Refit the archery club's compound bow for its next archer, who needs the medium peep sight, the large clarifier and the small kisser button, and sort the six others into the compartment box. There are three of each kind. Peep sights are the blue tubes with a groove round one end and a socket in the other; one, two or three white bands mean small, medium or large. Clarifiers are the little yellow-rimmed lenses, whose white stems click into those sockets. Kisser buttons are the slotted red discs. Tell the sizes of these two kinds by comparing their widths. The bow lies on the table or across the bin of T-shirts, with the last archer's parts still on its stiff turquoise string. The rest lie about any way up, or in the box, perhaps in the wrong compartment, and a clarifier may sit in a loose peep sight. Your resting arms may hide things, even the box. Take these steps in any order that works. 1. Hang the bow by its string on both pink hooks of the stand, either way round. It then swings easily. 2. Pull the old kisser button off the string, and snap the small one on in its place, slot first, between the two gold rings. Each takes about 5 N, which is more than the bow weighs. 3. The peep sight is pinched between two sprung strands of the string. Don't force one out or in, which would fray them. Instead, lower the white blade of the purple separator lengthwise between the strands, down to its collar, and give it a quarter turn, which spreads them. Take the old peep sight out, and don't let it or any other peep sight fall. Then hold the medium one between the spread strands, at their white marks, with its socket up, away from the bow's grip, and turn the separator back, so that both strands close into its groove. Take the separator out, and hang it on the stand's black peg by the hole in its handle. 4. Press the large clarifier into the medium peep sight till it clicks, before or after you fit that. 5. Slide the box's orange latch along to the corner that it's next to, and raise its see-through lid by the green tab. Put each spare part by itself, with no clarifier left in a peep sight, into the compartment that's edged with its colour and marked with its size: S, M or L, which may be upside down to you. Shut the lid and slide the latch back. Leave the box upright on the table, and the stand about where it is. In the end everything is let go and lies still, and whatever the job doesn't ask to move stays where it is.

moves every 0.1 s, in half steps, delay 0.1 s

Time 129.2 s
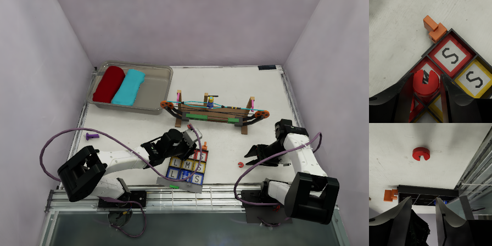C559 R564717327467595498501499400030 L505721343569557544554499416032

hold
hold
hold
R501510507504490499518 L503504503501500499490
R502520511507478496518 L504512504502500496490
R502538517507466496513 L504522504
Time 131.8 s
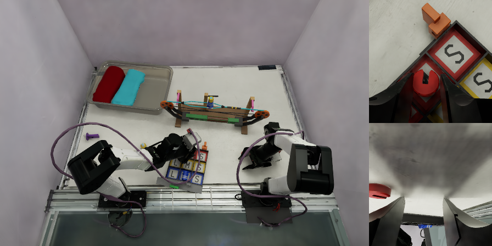C559 R563735330469595494523501403047 L505729344570556544554499416032

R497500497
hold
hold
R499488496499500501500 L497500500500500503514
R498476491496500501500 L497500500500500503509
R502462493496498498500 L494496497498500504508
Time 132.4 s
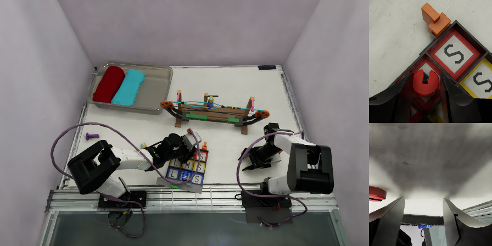C559 R563735329469595492523499403047 L505729344570556544554499416041

R506450500499496496500 L493490495495500507500
R516450529505496487500 L490472495495500507500
R525458551509494481500 L494450497
R533472562510490475500 L500436500
R535484568508488471500 L508428506
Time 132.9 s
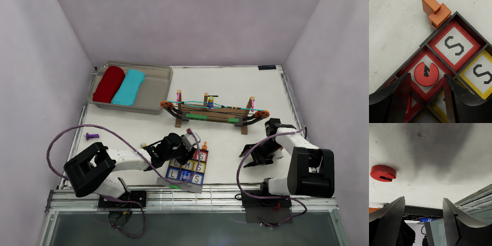C559 R564729333473596494524501403047 L503727342568560543554499416040

R533496562505488473500 L514432509504500496500
R529500558508488476500 L514440509506500495500
R522508545508492482500 L510456507504500496500
R518514538510494488500 L510464507
R513518532510494491500 L512466508504500496500
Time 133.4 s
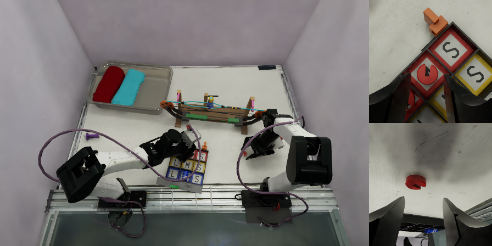C559 R567730341482598493528498404047 L503721342568560543554499416040

R510520526509494492500 L512466508506500495500
R509520519507496493500 L514464509506500495500
R508520512506496495500 L514464509505500493500
R508520506503496494500 L514466509505500493500
R508520500502496493500 L508478506504500496500
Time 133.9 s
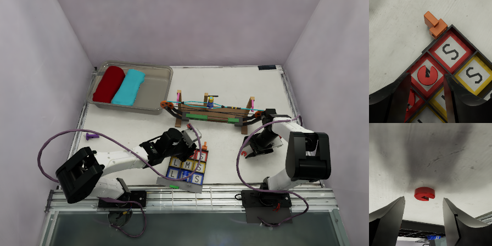C559 R568733343483598495529500404047 L505718343569558544554499416040

R507514502502496493500 L501492501
R507510502503496494500
R508506503503496494500 L499504499
R508504503503496494500
R507504502500496494500
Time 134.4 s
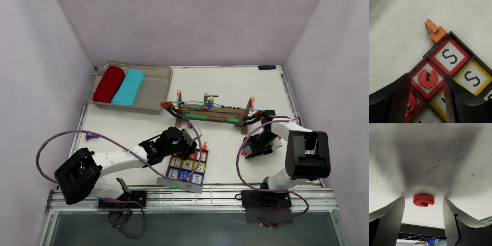C559 R568735343483599495529500404047 L505717344569557544554499416040

R507504502500496494500
R507504502502496496500
R506502503
R503500503
hold
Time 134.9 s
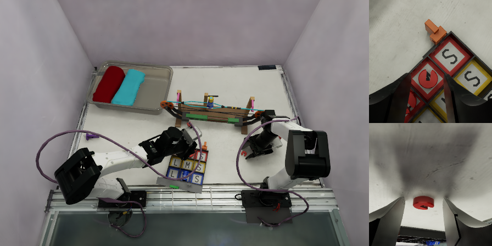C559 R569735343486599495530500405047 L505717344569557544554499416040

hold
hold
hold
R500498500500500500460
R500498500500500500460
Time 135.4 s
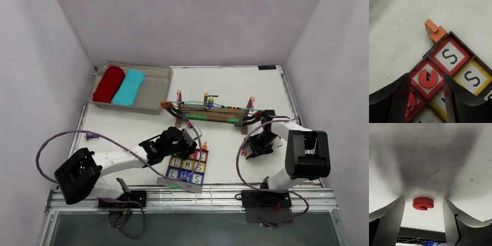C559 R569735343486599495531500405036 L505717344569557544554499416040

R500498500500500500464
R500498500500500500476
R500498500500500500476
R500498500500500500476
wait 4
R501490499499504501490
R503482497497506500490
R507478496499516501490
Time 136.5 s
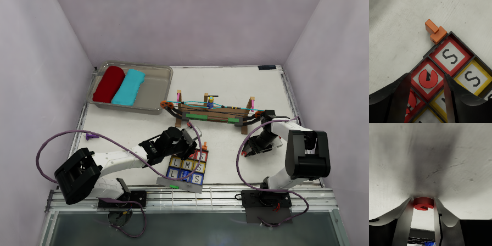C559 R569735343486599494531499405025 L505717344569557544554499416040

R511474500500526503490
R521478502504542502490
R527486500501554501490
R532494490500562503490
R532500482496564504490
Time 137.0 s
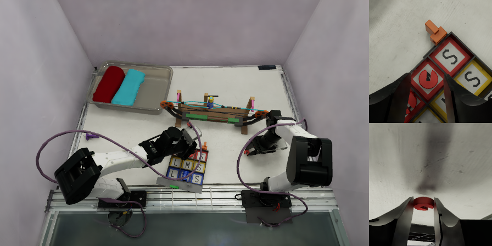C559 R573732342486599500513501401025 L505717344569557544554499416040

R529502481497562506490
R528500486498556504490
R520502490498546504490
R517504492498540504490
R510510496498530504490
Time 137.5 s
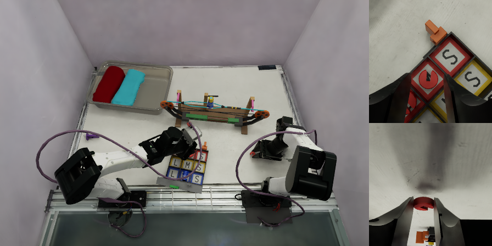C559 R579732339487599503483501401025 L505717344569557544554499416040

R507516496501524504490
R503516500501518504490
R501518501503514503490
R501510504503510503490
R500508506503508503490
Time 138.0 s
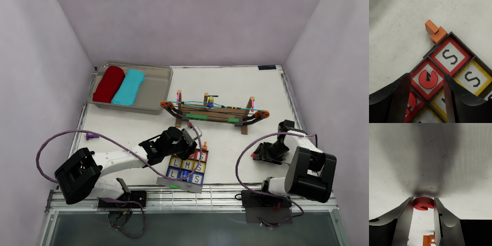C559 R579734338486599503477500403025 L505717344569557544554499416040

R500504506501508504490
R498504504501508504490
R500504503501508504490
R500504503501508504490
R499504501500508503490
R497504500
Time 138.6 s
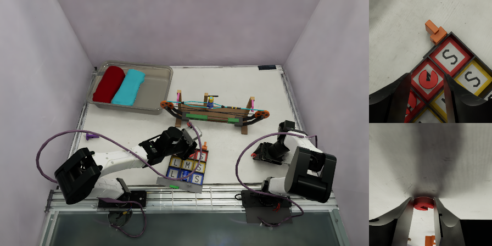C559 R580735338486599504474501403025 L505717344569557544554499416040

R497502500
hold
hold
hold
hold
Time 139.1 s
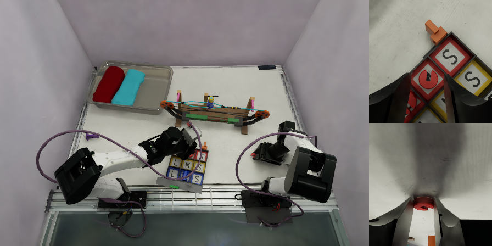C559 R579735339485599505472500404025 L505717344569557544554499416040

R500500500500498500523
R500500500500498500523
R500500500500498500522
hold
hold
hold
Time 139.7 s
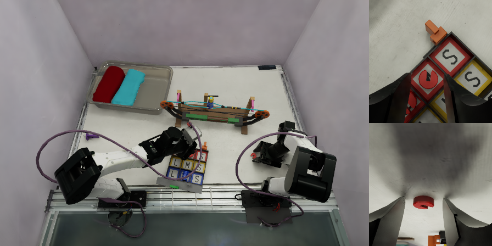C559 R579735338485599504472500404047 L505717344569557544554499416040

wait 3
R499500499499490499500
R499498499499478496500
R499496499499470496500
R498490504502462496500
R500488506502460496500
R500486506500458494500
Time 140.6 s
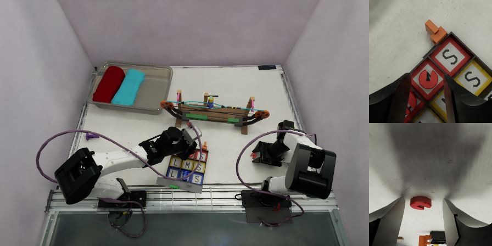C559 R579735338484599502486500401047 L505717344569557544554499416040

R501486507500456497500
R503488506500454497500
R501490504500454500500
R500488503501452501500
R497488503500454503500
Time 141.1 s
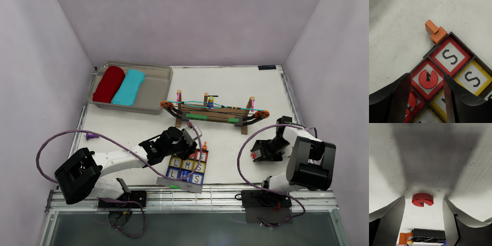C559 R578735339483599498510500401047 L505717344569557544554499416040

R498488504500456506500
R500490503498462510500
R500492503495466513500
R500490503495468515500
R498490504496470517500
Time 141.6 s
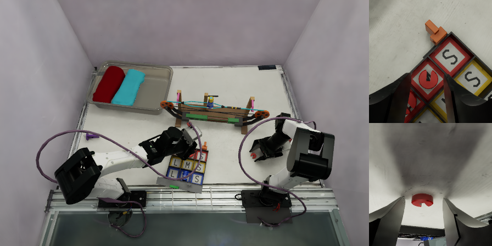C559 R578735340479598492532499405047 L505717344569557544554499416040

R500490503496474517500
R499490501496476517500
R500492503497484514500
R500496506498488510500
R501496504500494506500
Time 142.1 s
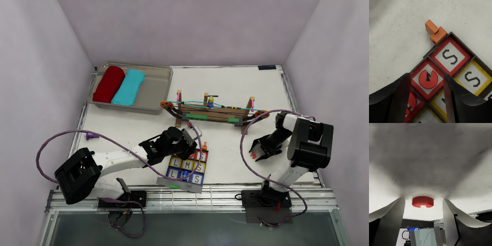C559 R578736340472595486543500410047 L505717344569557544554499416040

R501496504
R503496506
R503496506
R503496506
R503496506
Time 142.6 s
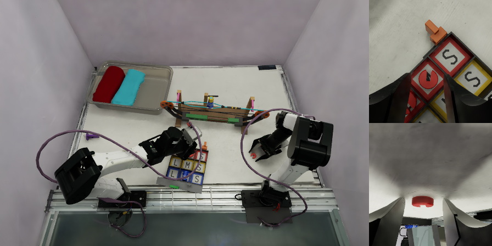C559 R578736340471595486545500411047 L505717344569557544554499416040

R503496506
R503496506
R501496501
hold
hold
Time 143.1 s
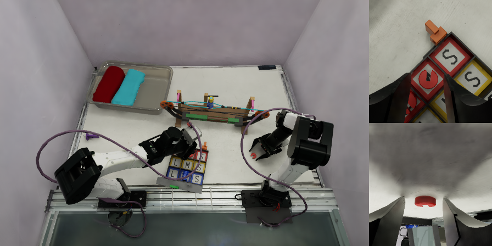C559 R578735341471595487545501411047 L505717344569557544554499416040

hold
hold
hold
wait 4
R500500500500500500460 L507494505500502497520
R500500500500500500460 L514488506502502496520
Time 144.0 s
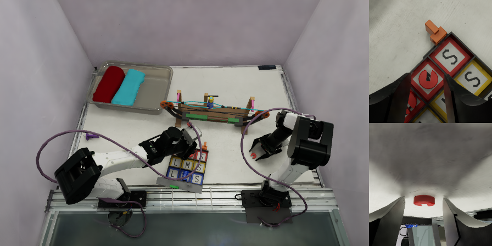C559 R578735341471595486545500411036 L505717344569557544554499416044

R500500500500500500464 L529478514503504492515
R500500500500500500476 L543464520505506487500
R500500500500500500476 L567442528508510482500
R500500500500500500476 L584424532511512476500
R499488499 L600410538513516472500
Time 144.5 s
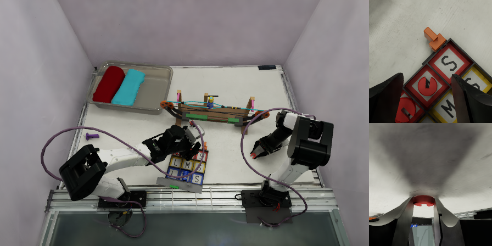C559 R578735341471595486545500411025 L510715347571555543553498415059

R497478494496500501490 L607406540514518471500
R497458494499500501490 L611404542515518470500
R497442500503498500490 L611404542515518470500
R500426508517494498490 L603408538517518471500
R499416517528490498490 L598412535515518472500
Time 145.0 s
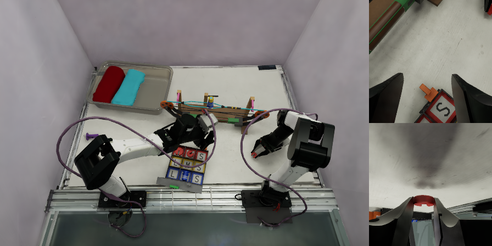C559 R578729341471595487545501411025 L529703355581542540546496411059

R500416521540486496490 L585420531515516475500
R500416527545482496490 L577426527514514477500
R498418524550480495490 L563436521514512479500
R498418524551480494490 L554442518512512484500
R495418518553478492490 L542450513511510485500
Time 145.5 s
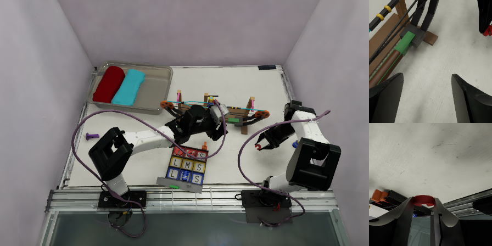C559 R579713345476597511554522419025 L541695360587531538540497409059

R496416517553478492490 L535454511510508488500
R494414514553478490490 L525460507507506490500
R492414512554476488490 L518466505506506492500
R486410508557468485490 L515468502506506492500
R480404505560460486490 L513470502505506493500
